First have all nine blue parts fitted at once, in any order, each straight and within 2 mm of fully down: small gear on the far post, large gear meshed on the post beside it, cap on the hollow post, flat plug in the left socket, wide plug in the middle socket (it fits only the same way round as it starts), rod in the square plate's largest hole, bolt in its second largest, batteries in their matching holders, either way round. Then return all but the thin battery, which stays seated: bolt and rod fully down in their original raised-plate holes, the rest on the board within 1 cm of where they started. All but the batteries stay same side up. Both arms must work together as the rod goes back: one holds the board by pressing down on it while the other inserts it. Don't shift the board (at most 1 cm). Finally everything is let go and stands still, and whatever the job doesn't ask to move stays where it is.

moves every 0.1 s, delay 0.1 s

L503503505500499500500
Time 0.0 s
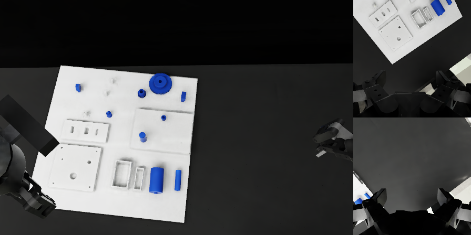C570 R569637279502600501578499437085 L442642271498600496576499435085

L512511518500495500500
L524523535501489500500
L536537550501484500500
L545551558501481500500
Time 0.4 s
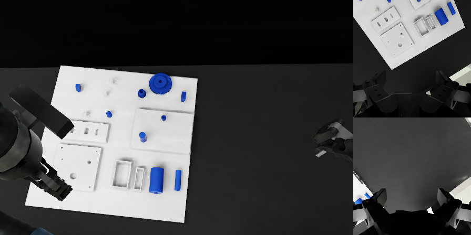C570 R569637279502600501578499437085 L447647279499600497582499442085

L551563560501479500500
L554571556501477500500
L553576548501477500500
L548576538501479500500
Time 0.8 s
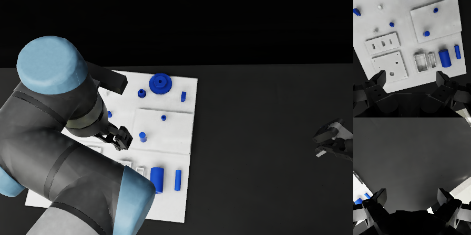C570 R569637279502600501578499437085 L465669302500600499594500467085

L541569528501482500500
L531556517500486500500
L519537508499491500500
L507518502499496501500
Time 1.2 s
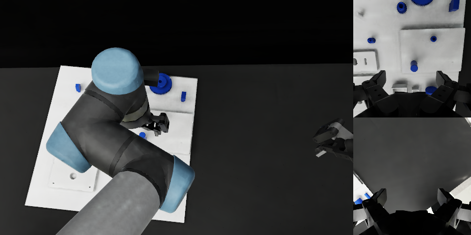C570 R569637279502600501578499437085 L480693313501600500599499489085

L501506499
L499502498
L500502498
L500502498
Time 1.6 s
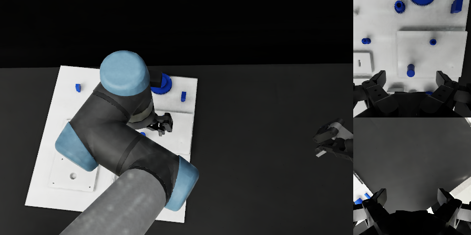C570 R569637279502600501578499437085 L480694313500600500600500490085

L500502498
L499501499
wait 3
L500503500500500500460
L500506499500500500460
L499508499500500500460
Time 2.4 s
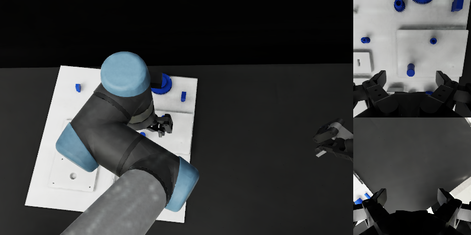C570 R569637279502600501578499437085 L480695313500600500600500490069

L499507499500500500460
L500506499500500500474
L500505499500499500486
L500505499
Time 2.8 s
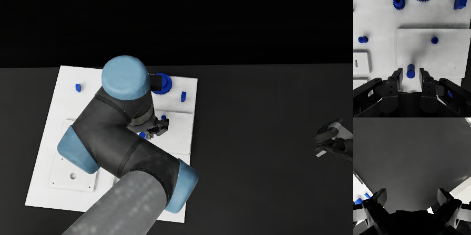C570 R569637279502600501578499437085 L480697312500600500600500490029

L499505500
L499504500
L500503500
L500503499
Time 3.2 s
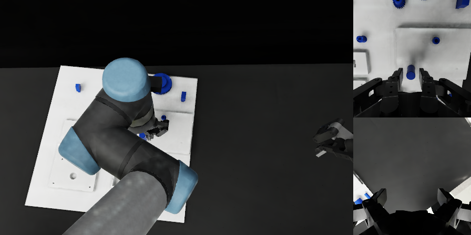C570 R569637279502600501578499437085 L480698312500600500600500491029

L500503499
L500503500
L500503500
L500503500
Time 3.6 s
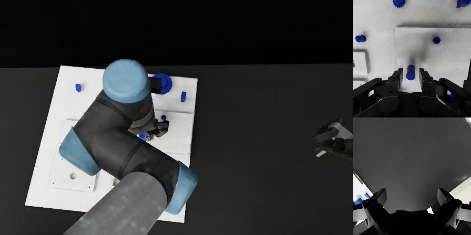C570 R569637279502600501578499437085 L480699312500600500600500491029

L500503500
L500503500
L500503500
L500503500
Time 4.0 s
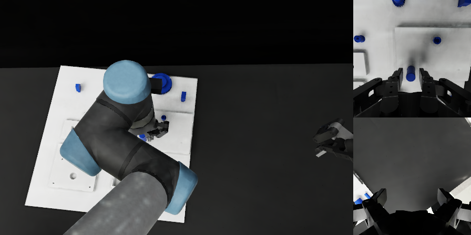C570 R569637279502600501578499437085 L480700312500600500600500491029

L500503500
L500501500
hold
L500499500500500499471
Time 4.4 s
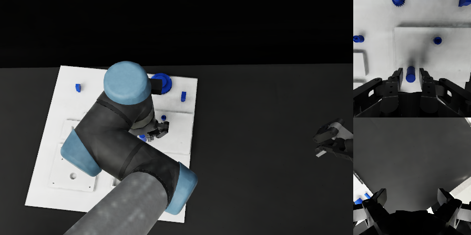C570 R569637279502600501578499437085 L480701312500600500600500491029

L500499500500500499471
L500499500500500500472
L499499500500500500485
L499499500500500500485
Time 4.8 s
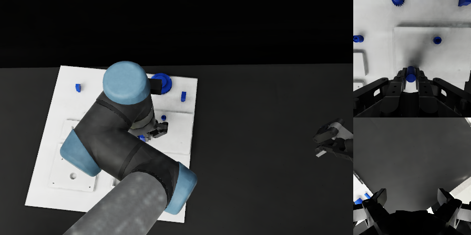C570 R569637279502600501578499437085 L480701312500600500600500491015

L500499500500500500485
hold
hold
hold
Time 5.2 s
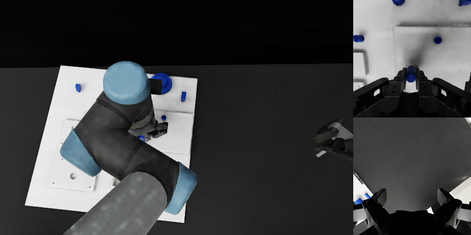C570 R569637279502600501578499437085 L480701312500600499600500491015

L500497501
L500496502
L500495502
L500494501
L500493501
L500492501
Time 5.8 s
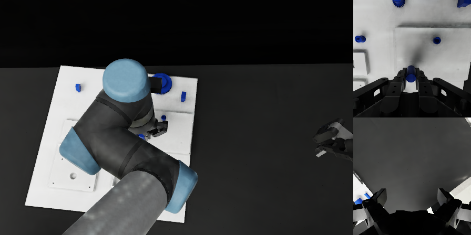C570 R569637279502600501578499437085 L480699312500600499600500491015

L500490501
L500487501
L500491501
L500496501
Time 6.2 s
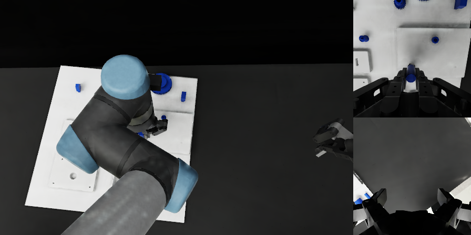C570 R569637279502600501578499437085 L480696312500600499600500491015

L500499501
hold
L486499496
L451499483
L412501463
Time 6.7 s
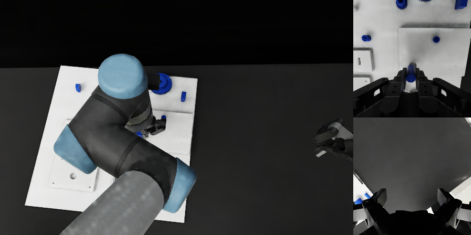C570 R569637279502600501578499437085 L477695311500600499600500491015

L392503446
L402506440501500499490
L434506454
L470504476
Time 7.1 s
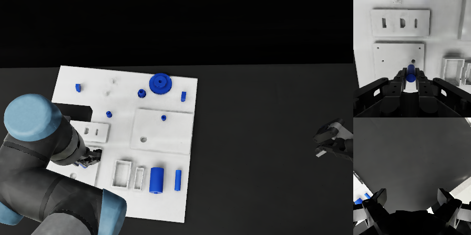C570 R569637279502600501578499437085 L440697290501600500600499491015

L493501494
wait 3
L500502500
L500503500
L500503499
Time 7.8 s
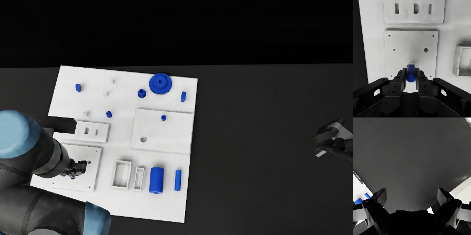C570 R569637279502600501578499437085 L438697289501600500600499491015

L499503499
L499503499
L500504499
L500504499
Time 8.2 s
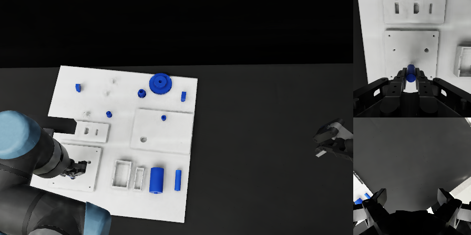C570 R569637279502600501578499437085 L438698289501600501600499491015

L500504499
L500503500
L500503499
L500504499
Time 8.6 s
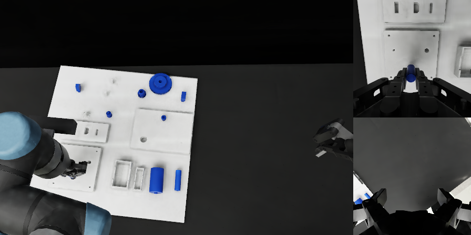C570 R569637279502600501578499437085 L438699289501600500600499491015

L500503499
L500503500
L500502500
L500502500
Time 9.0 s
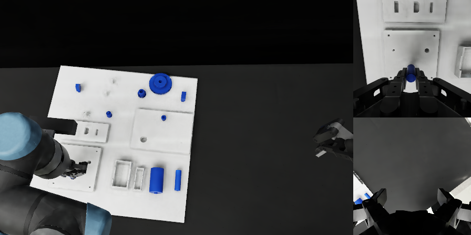C570 R569637279502600501578499437085 L438699289501600500600499491015

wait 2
L500502499
L500503499
L500503500
L500503500
L500503500
L500503500
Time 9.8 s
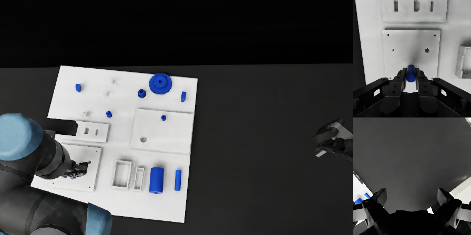C570 R569637279502600501578499437085 L438700288501600500600499491015

L500503500
hold
hold
hold
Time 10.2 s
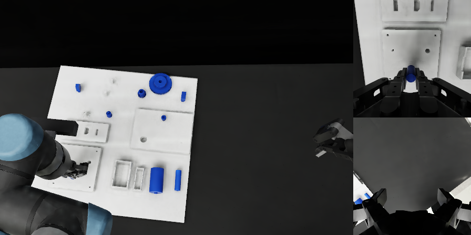C570 R569637279502600501578499437085 L438701288501600500600499491015

hold
L500500500500500500514
L500500500500500500514
L500499500500500500514
L500499500500500500507
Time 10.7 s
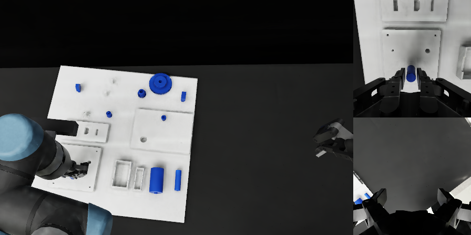C570 R569637279502600501578499437085 L438701288501600500600499491025

L500487500
L500474500
L500465501
L500465501
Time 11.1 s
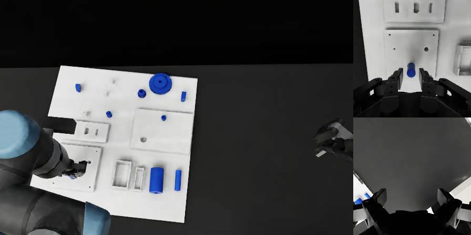C570 R569637279502600501578499437085 L438696288501600500600499491029

L500477501
L500489500
hold
hold
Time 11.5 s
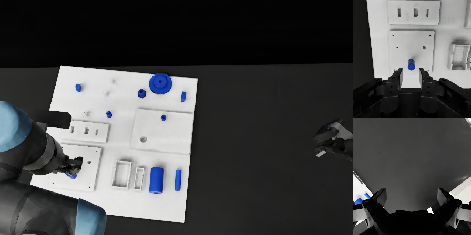C570 R569637279502600501578499437085 L438689288501600500600499491029

L507500503
L525502507
L552506511
L577510512500498500500
L595514507
